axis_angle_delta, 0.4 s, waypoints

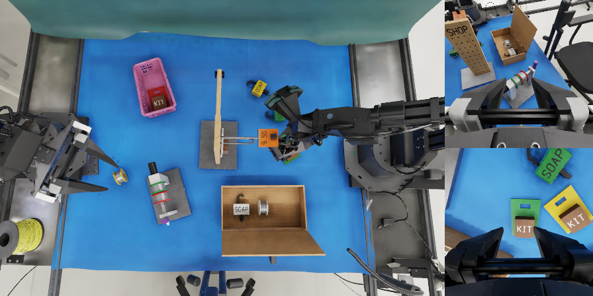R 19 -196 57, 0 8 -100, 54 -84 -7, 50. L -94 213 248, -31 -84 -44, -94 35 1, 43. Camera -132 -15 771, 19 0 -98, 2 -100 1

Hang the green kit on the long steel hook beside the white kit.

right position: -1.1 -1.7 0.7; rotation: -0.94 0.05 -0.33 5.0; gripper: 5.0
left position: 0.0 0.0 0.0; gripper: 4.3
